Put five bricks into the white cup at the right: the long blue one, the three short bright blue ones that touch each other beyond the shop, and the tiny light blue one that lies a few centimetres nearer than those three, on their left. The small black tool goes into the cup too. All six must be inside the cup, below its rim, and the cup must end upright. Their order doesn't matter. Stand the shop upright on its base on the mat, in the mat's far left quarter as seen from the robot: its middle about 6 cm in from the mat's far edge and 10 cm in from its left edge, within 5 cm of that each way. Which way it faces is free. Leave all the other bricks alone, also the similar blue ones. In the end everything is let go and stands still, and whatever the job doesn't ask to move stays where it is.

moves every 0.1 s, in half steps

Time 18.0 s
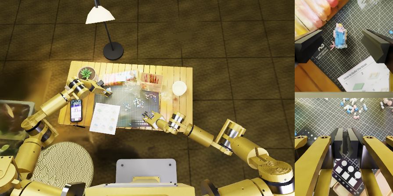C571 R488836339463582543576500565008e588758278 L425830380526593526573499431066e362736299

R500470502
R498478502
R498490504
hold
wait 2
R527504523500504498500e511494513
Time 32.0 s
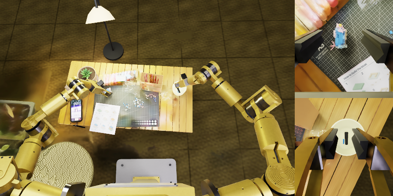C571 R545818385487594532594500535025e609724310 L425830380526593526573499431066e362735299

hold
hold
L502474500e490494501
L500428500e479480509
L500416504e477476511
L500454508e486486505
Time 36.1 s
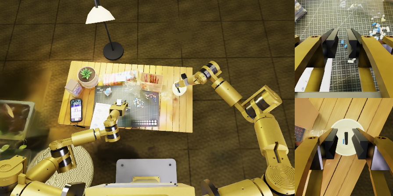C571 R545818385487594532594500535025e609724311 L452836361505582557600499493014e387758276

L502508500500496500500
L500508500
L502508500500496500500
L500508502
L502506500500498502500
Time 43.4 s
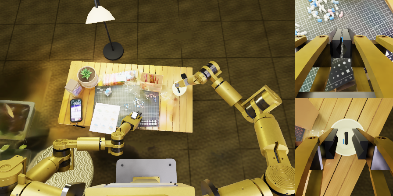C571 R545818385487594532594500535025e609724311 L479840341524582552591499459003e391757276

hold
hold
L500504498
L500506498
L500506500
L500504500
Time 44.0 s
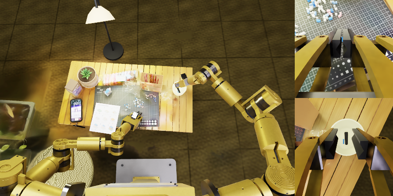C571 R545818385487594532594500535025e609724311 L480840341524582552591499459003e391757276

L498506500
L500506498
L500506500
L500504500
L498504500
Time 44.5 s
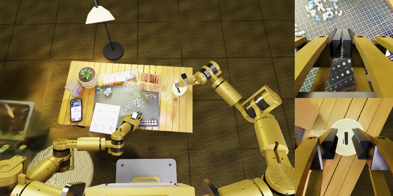C571 R545818385487594532594500535025e609724311 L480841341524582552591499459003e391757276

L500506500
L498506498
L500504498
L500506500
hold
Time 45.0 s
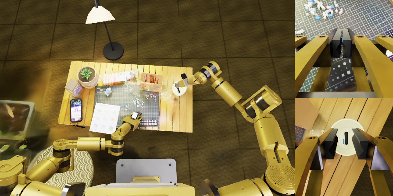C571 R545818385487594532594500535025e609724311 L479842341524582552591499459003e391757276

hold
hold
hold
L500488500500500500540
L500476498500500500540
L502470500500500500532
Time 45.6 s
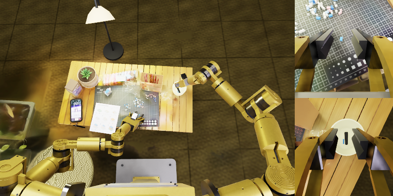C571 R545818385487594532594500535025e609724311 L479840340524582552591500459037e390757276

L502478502500500500513
L502488502
hold
hold
hold
L455504548500478500500e501494510
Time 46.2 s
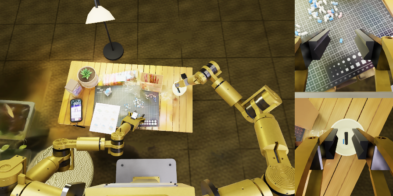C571 R545818385487594532594500535025e609724311 L478838342522582553592499462044e390756277

L371508625500440500500e502482528
L352502636500436500500e502478532
L424494572502468502500e503488518
L485496517502494500500
L504498500
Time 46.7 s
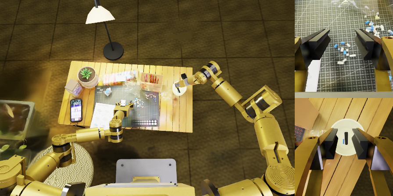C571 R545818385487594532594500535025e609724311 L457839361504582557600500493044e390754282

hold
hold
hold
hold
L502502498500500500479
L502504498500500500479
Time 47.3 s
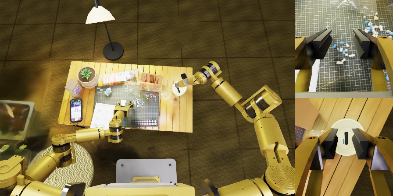C571 R545818385487594532594500535025e609724311 L457839361505582557600499493030e390754281

L502506498500500500486
L500506498
L500504498
L502504498
L502504498
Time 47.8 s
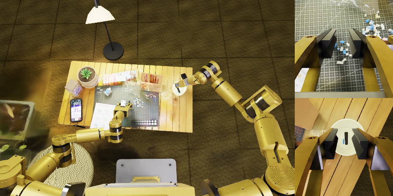C571 R545818385487594532594500535025e609724311 L457840361504582557600500493022e390754281

L502504496
L502504498
L502506498
L502506498
L502504498
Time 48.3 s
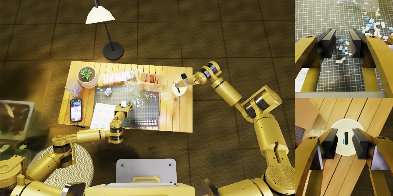C571 R545818385487594532594500535025e609724311 L457841361504582557600500493022e391754281

L502504498
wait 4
L498500502
L500498504
L500498504
hold
L500502500
L500504500
L498504500
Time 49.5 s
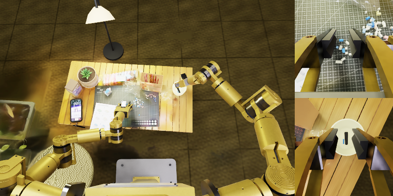C571 R545818385487594532594500535025e609724311 L458842361505582557600500493022e391754281

L500504500
L500506500
L500506498
L500504498
hold
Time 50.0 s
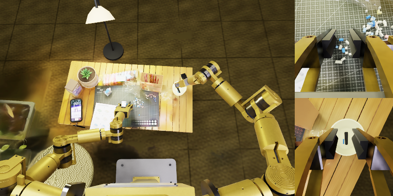C571 R545818385487594532594500535025e609724311 L458843361505582557600500493022e391754280

hold
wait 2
L500500500500500500484
L500500500500500500484
L500502500500500500491
hold
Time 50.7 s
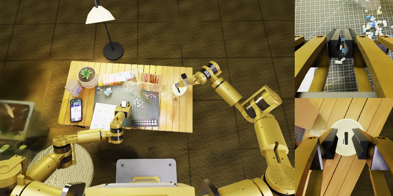C571 R545818385487594532594500535025e609724311 L458843361505582558600500493006e391754280

hold
hold
L500488500
L500476500
L500470502
L500478502
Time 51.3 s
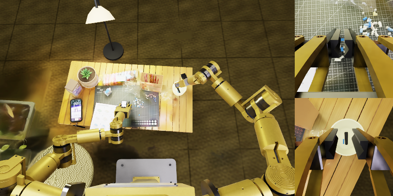C571 R545818385487594532594500535025e609724311 L458839360505582557600500492006e391754281

L500490502
hold
hold
hold
L539500488500514500500e508494504
L623504451500550500500e517486513
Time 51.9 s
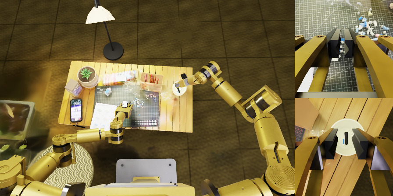C571 R545818385487594532594500535025e609724311 L465839358510582556598500482006e391753282

L673508411500574500500e523482517
L633506419500560500500e519484513
L552500465500524500500e510492507
L510500495
hold
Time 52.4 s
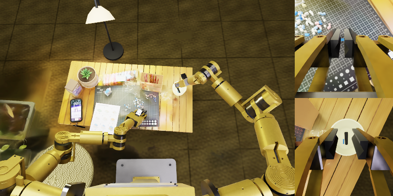C571 R545818385487594532594500535025e609724311 L487840345529582550587499451006e394751284

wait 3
L500502498
L500504500
L498506500
L498506500
L500506500
L500506498
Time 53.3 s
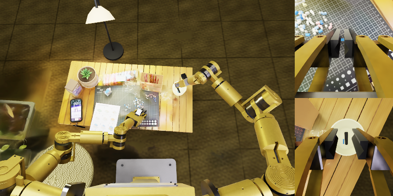C571 R545818385487594532594500535025e609724311 L487841346528582550587499451006e394751284

L500506498
L498506498
L500506498
L500506500
L498506500
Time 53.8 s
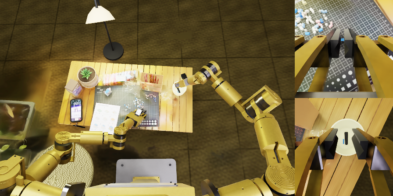C571 R545818385487594532594500535025e609724311 L486842346528582550587499451006e394751284

L498504498
L500504498
hold
hold
hold
hold
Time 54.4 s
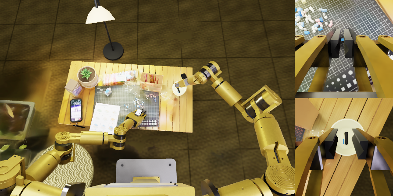C571 R545818385487594532594500535025e609724311 L486843346528582550587499451006e394751284

L500490500500500500540
L500476500500500500540
L500470502500500500529
L500478502502500500509
L500490502
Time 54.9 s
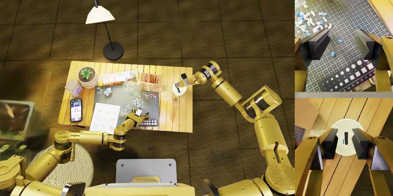C571 R545818385487594532594500535025e609724311 L487838345528582550587500451045e393751284

hold
hold
hold
L436502535498480500500e476508497
L311506590498440500500e429520488
L277508594500434500500e419522484
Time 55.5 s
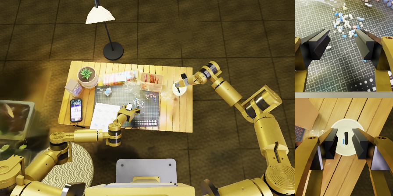C571 R545818385487594532594500535025e609724311 L463838357515582556597499476045e387753284

L380508542500468502500e453512489
L468506506500494502500
hold
hold
hold
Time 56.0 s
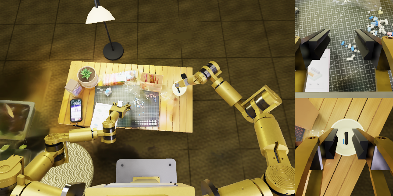C571 R545818385487594532594500535025e609724311 L453839360509582557599500484045e382754282

hold
L500502500500500500473
L500504498500500500473
L500504498500500500483
L500506500
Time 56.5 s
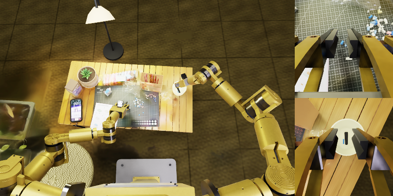C571 R545818385487594532594500535025e609724311 L454839360509582557599500484016e381754282

L500506500
L500506498
L498506498
L498506500
L500506500
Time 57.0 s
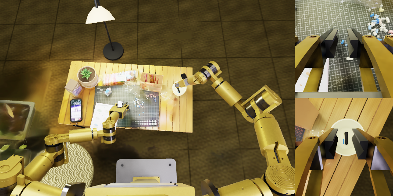C571 R545818385487594532594500535025e609724311 L453840360509582557599500484016e381754282

L500504500
L500504498
hold
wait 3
L500502500
L500504500
